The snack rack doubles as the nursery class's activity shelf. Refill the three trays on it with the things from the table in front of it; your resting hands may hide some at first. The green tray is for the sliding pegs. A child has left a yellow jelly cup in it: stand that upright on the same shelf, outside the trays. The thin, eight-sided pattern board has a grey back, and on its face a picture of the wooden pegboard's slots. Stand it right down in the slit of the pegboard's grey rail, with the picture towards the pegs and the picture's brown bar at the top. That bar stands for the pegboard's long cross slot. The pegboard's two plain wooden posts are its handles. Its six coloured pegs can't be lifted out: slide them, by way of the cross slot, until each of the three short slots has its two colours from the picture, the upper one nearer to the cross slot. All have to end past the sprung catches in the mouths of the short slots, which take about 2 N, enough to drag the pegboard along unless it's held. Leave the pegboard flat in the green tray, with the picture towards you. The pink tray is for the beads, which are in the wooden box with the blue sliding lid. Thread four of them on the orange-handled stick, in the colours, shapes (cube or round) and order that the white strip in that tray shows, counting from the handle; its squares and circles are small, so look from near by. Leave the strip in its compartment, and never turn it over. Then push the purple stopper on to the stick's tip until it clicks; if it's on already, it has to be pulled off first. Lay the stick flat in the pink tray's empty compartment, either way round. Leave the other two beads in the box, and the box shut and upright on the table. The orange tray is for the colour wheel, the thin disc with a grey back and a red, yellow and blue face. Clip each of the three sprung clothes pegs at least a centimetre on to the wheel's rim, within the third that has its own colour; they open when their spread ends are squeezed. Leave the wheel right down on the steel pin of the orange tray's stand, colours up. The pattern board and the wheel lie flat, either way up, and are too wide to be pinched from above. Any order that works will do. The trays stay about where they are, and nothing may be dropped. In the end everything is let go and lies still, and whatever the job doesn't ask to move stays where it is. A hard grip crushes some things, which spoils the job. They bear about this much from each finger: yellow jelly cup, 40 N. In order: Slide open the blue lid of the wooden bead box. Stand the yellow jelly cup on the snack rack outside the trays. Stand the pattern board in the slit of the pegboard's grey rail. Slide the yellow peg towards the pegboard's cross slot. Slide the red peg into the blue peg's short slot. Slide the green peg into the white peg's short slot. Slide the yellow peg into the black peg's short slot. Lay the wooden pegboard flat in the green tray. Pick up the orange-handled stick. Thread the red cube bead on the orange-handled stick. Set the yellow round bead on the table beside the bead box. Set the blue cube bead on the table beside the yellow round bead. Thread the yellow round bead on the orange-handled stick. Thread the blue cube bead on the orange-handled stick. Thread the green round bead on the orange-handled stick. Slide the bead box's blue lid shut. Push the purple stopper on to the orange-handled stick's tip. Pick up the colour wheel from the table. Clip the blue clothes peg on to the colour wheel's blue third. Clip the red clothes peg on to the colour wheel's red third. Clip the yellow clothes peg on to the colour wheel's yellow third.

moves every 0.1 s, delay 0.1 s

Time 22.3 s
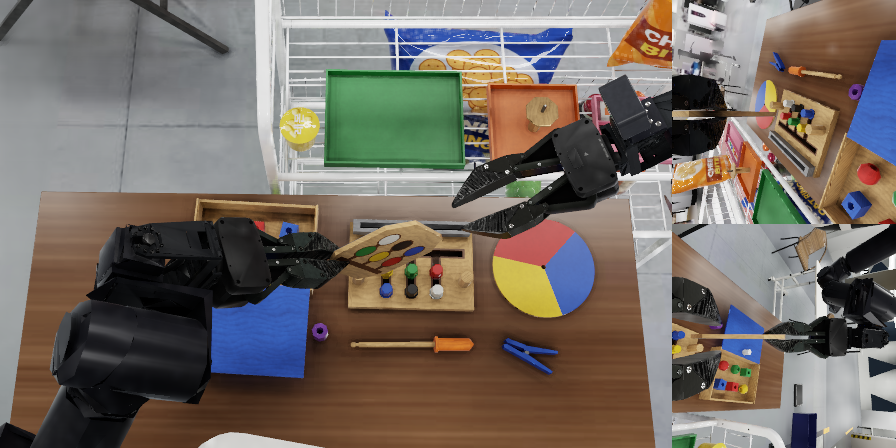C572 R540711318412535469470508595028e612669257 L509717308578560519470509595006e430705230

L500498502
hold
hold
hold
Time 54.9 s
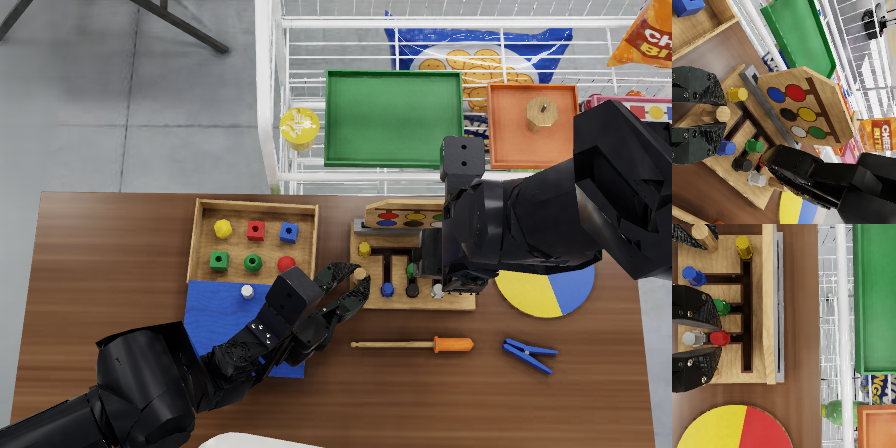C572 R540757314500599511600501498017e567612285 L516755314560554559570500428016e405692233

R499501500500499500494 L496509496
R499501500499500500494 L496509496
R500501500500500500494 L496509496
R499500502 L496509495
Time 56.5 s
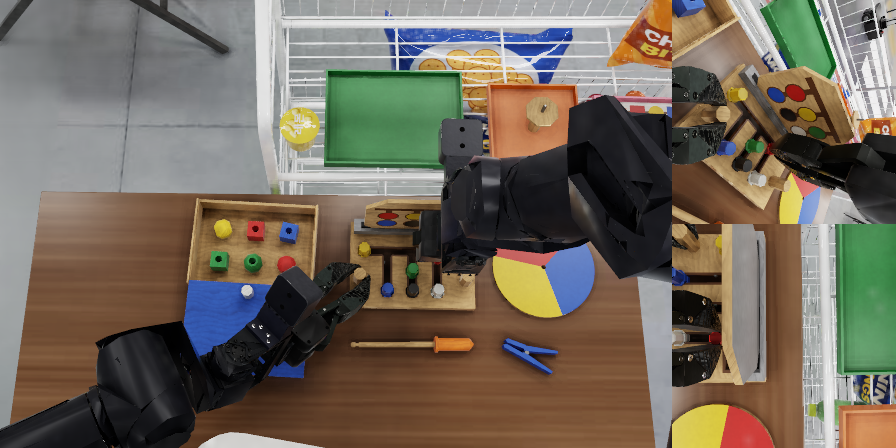C572 R540757320500599511600500498013e566614286 L516755314560554559570500428016e405692233

R499499507 L496509496
R499500503500500500514 L496509496
R500501502500500500505 L496509495
R500501501500500500491 L496509495
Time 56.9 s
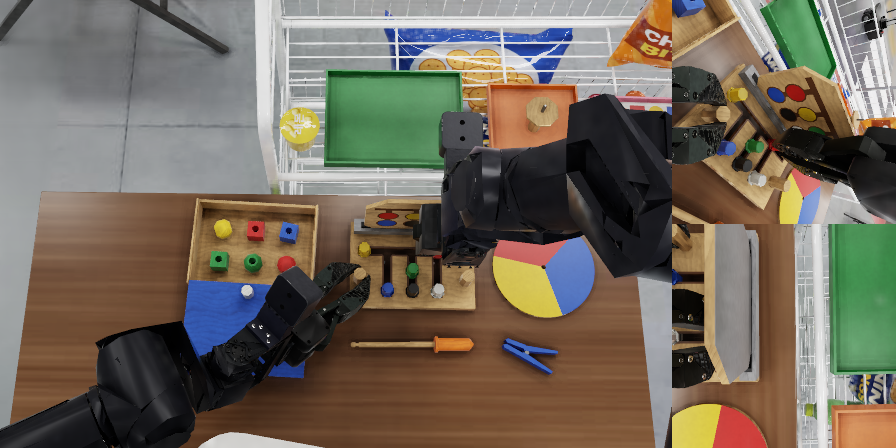C572 R540757321500599511600500498017e566615286 L516755314560554559570500428016e405692233

R499501499500500500487 L496509496
R499500500500499500491 L496509496
R499500500500499500494 L496509495
R499500500500500500494 L496509495
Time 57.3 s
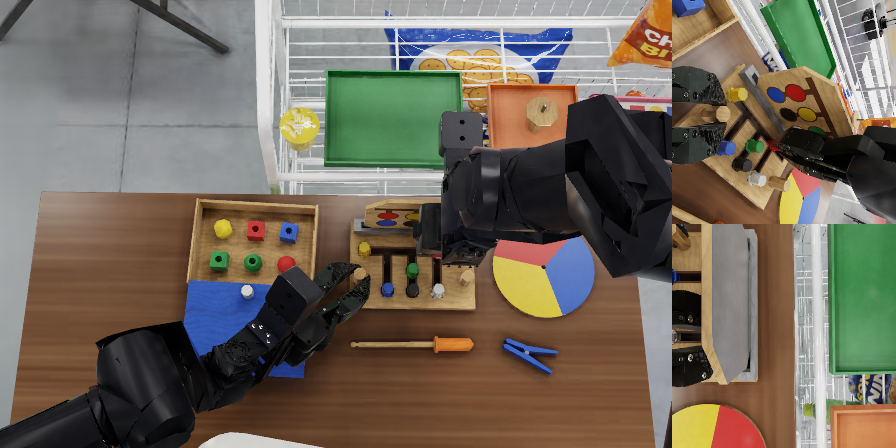C572 R540757321500599511600500499013e566615286 L516755314560554559570500428016e405692233

R499500500500500501494 L496509496
R496500500 L496509496
R493500500 L496509495
R491500500 L496509495
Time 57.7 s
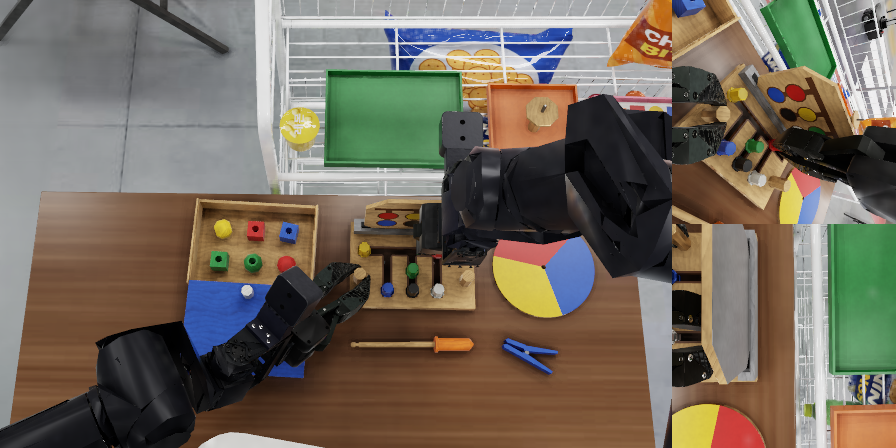C572 R540757322500599511600500499013e566615286 L516755314560554559570500428016e405692233

R492500500 L496509496
R496500500e504503501 L496509496
R498500500e505503500 L496509495
L496509495
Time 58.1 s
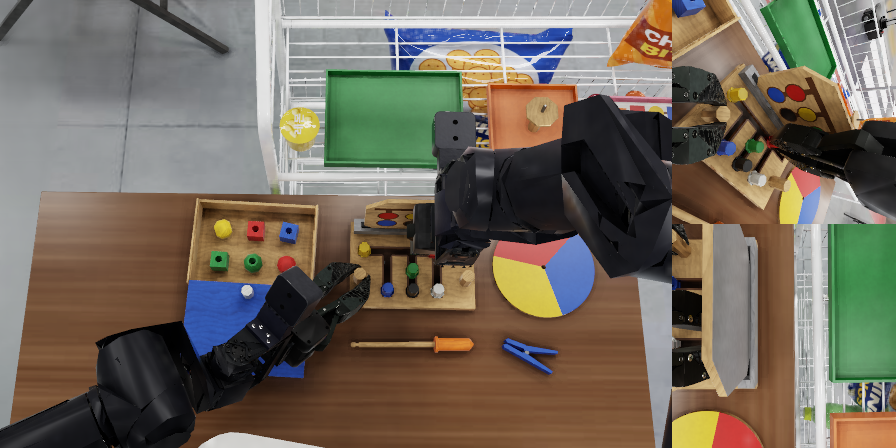C572 R538757322500599511600500499013e566615286 L516755314560554559570500428016e405692233

L496509496
L496509496
L496509495
L496509495
L496509496
L496509496
L496509495
L496509496
L496509496
L496509495
R486500500 L496509495
R474500500 L496509496
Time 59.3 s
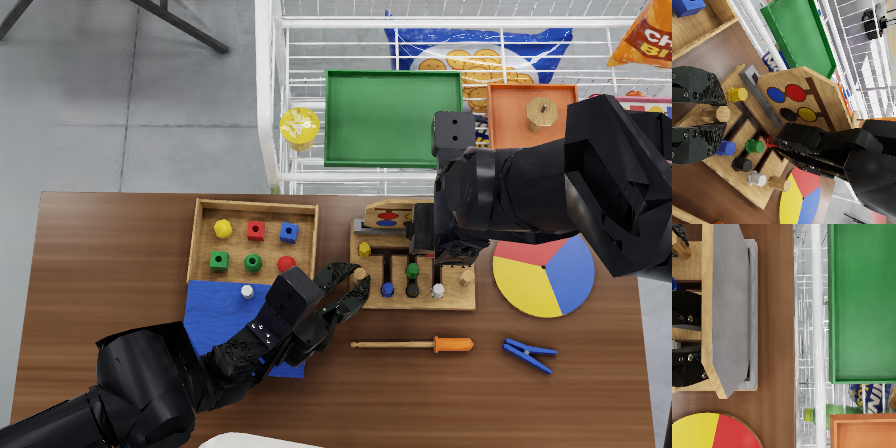C572 R537757322500599511600500498013e566616286 L516755314560554559570500428016e405692233

R474500500 L496509496
R481500500 L496509495
R484500500 L496509495
R481500500 L496509495
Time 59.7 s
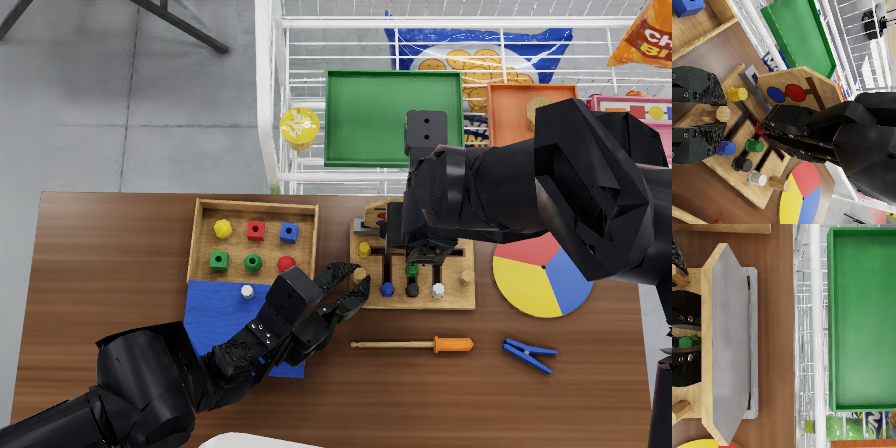C572 R529757322500599511600500499013e562617287 L516755314560554559570500428016e405692233

R486500500e499506501 L496509496
R490500500e502506501 L496509496
R493500500 L496509496
R496500500 L496509496
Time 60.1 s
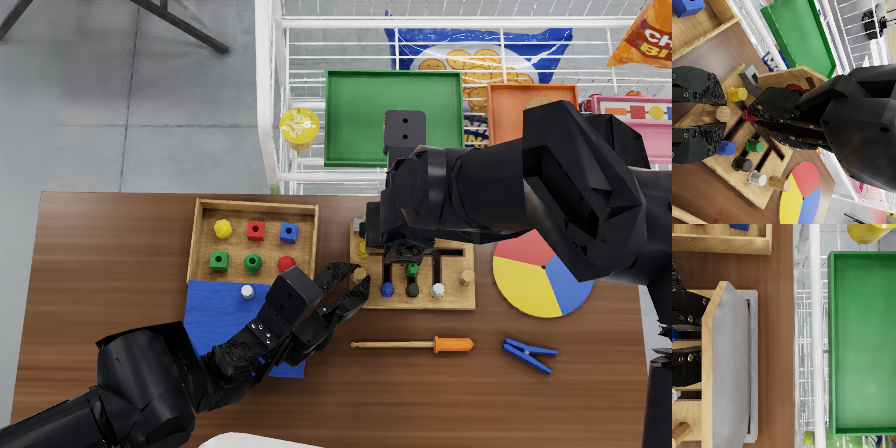C572 R523757322499599511600501499013e561619287 L516755314560554559570500428016e405692233

L496509496
R499500500500500499514 L496509496
R499500500500500499505 L496509496
R500500500500500500491 L496509496
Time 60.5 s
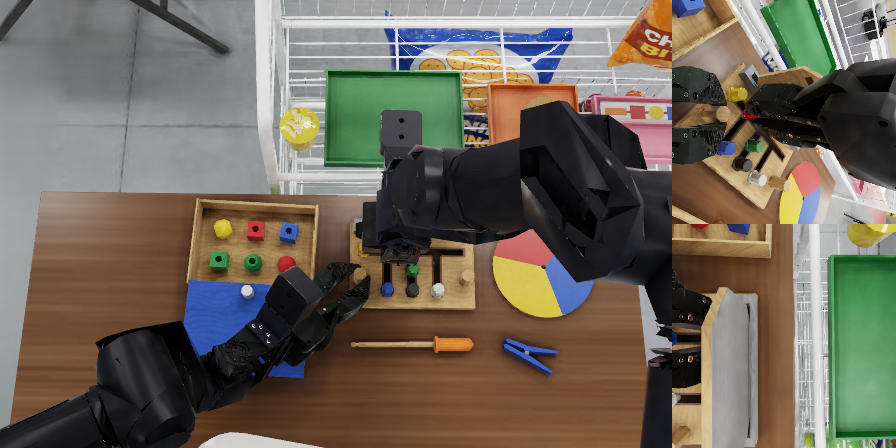C572 R522757322500599511600501499017e560619287 L516755314560554559570500428016e405692233

R501500500500500500487 L496509496
R501500500500500500491 L496509496
R501500500500500500494 L496509496
R501500500500500500494 L496509496
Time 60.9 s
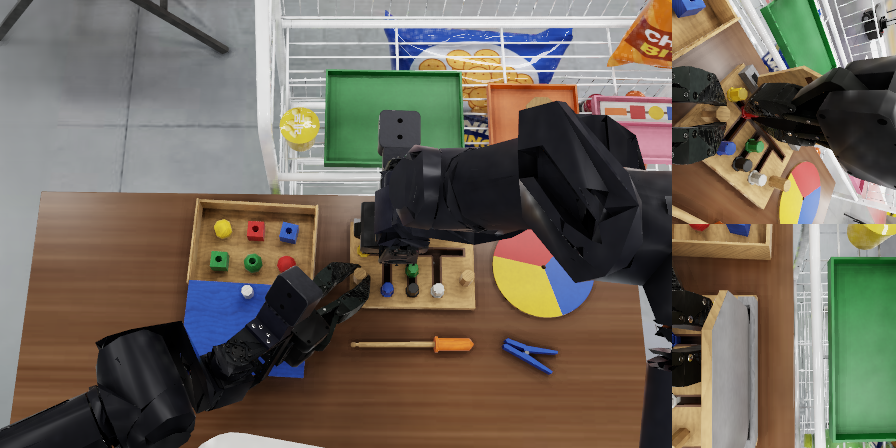C572 R522757322499599511600501499013e560619287 L516755314560554559570500428016e405692233

R501500500500500500494 L496509496
R501500497 L496509496
R501500494 L496509496
R501500492 L496509496
R501500492 L496509496
R500500495 L496509496
